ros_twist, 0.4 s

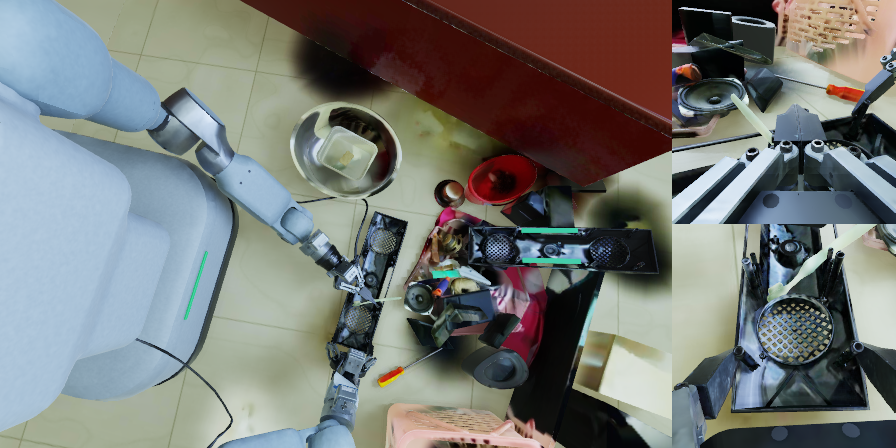R 432 -39 52, 5 70 -71, 100 -8 -1, 86. L 461 55 87, 85 -50 -19, -48 -87 12, 0. Camera 357 65 1002, -5 19 -98, 97 23 0

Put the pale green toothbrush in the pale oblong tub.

right_twist: {linear: {x: 0.000, y: 0.000, z: 0.000}, angular: {x: 0.00, y: 0.00, z: 0.00}}
right_gripper: {position: 0.070}
left_twist: {linear: {x: 0.011, y: 0.002, z: 0.003}, angular: {x: 0.00, y: 0.28, z: 0.09}}
left_gripper: {position: 0.015}
